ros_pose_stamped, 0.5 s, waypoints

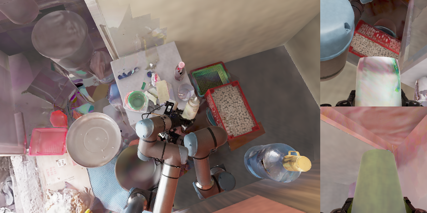R 452 64 224, 64 57 -52, -64 77 5, 76. L 422 -70 736, 8 -78 -62, 89 33 -31, 64. Camera 266 142 1705, 25 -9 -96, -31 -95 0
right_pose: {position: {x: 0.4523, y: 0.0637, z: 0.2236}, orientation: {x: -0.285, y: 0.824, z: 0.186, w: 0.453}}
right_gripper: {position: 0.0764}
left_pose: {position: {x: 0.4219, y: -0.0700, z: 0.7356}, orientation: {x: 0.459, y: 0.773, z: -0.352, w: 0.260}}
left_gripper: {position: 0.0640}

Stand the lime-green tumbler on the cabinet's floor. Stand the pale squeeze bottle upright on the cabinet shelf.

right_pose: {position: {x: 0.4628, y: 0.0610, z: 0.1908}, orientation: {x: -0.231, y: 0.828, z: 0.145, w: 0.490}}
right_gripper: {position: 0.0368}
left_pose: {position: {x: 0.4285, y: -0.0929, z: 0.7414}, orientation: {x: 0.487, y: 0.725, z: -0.364, w: 0.323}}
left_gripper: {position: 0.0240}
